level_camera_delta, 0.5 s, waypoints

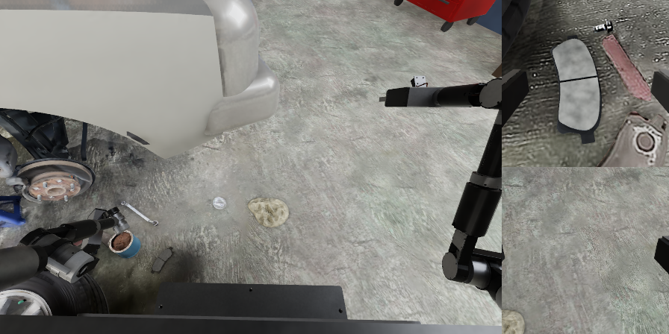R 428 451 562, 1 65 76, 100 -1 -1, 82. L -712 1013 331, -70 70 -13, -18 1 98, 68. Base. Camera 1105, 0 81 58, 100 0 0

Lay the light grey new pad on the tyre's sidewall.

R500499500500500500500 L495516501500490503499 B500500500
